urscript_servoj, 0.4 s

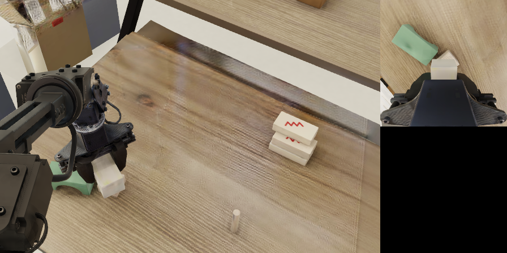R joints 30 -2 33 0 56 -33, 228 132 69, 3 -1 -100, 89 -45 3, 31. Camera -4 -161 591, 52 35 -78, 55 -83 0
servoj([0.5321, -0.0337, 0.5800, 0.0030, 0.9792, -0.5698])
rq_move(102)

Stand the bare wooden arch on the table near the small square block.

servoj([0.3098, -0.0043, 0.6145, 0.0256, 0.9411, -0.2419])
rq_move(255)
